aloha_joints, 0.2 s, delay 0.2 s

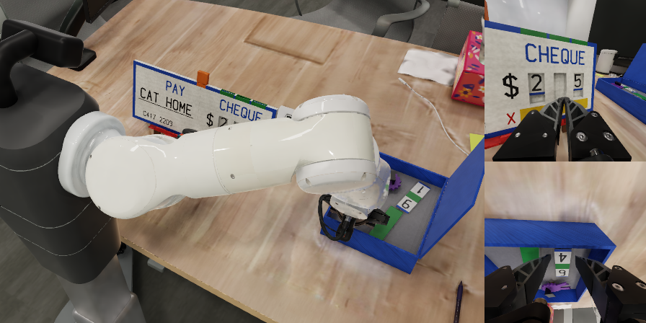R joints -129 30 74 -98 -63 -7 -2, 379 -469 67, 42 0 -91, 2 100 1, 43. L joints 51 -69 8 -102 -50 -13 67, 400 -117 115, 90 -38 -20, -37 -92 11, 0. Camera -346 -552 1009, 59 31 -74, 47 -88 0
[0.886, -1.206, 0.136, -1.784, -0.868, -0.233, 1.166, 0.00, -2.246, 0.517, 1.284, -1.719, -1.102, -0.129, -0.034, 0.52]

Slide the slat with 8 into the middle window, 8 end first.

[0.886, -1.206, 0.136, -1.784, -0.868, -0.233, 1.166, 0.00, -2.221, 0.572, 1.306, -1.549, -0.950, -0.367, -0.101, 0.58]
